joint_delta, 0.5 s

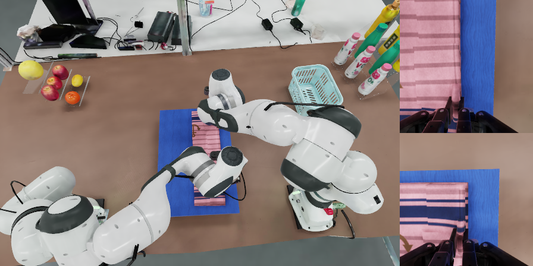R joints -73 -31 116 -125 38 132 21, 382 -128 118, 0 0 -100, -2 -100 0, 12. L joints 42 -52 -116 -100 -51 116 -54, 63 -123 118, 0 0 -100, -2 -100 0, 12. Camera -193 -24 1134, 45 -1 -89, -7 -100 -2

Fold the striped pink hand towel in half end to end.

R515509482502484490511528 L497510506501510494497528
